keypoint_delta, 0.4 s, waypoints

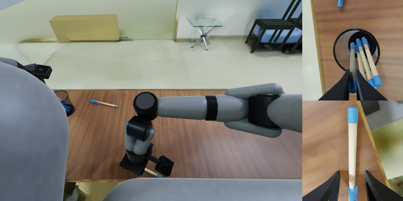R -42 523 197, 0 100 0, -40 0 -92, 35. L -422 394 445, 25 94 24, -2 26 -97, 8. Base. Camera 538, 0 72 70, 100 0 0

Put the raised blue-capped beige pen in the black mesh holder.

R500503501486500470514500533 L498502501500505483500495518 B500500500
